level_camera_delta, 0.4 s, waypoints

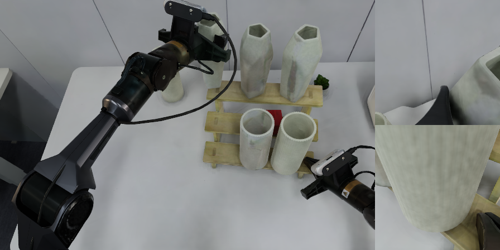R 215 796 323, -45 49 75, 85 -2 53, 0. L -22 490 519, 46 42 78, 86 0 -51, 71. Camera 862, -12 86 50, 99 14 0

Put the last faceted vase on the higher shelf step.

R507525486489502496500 L504512498499500502459
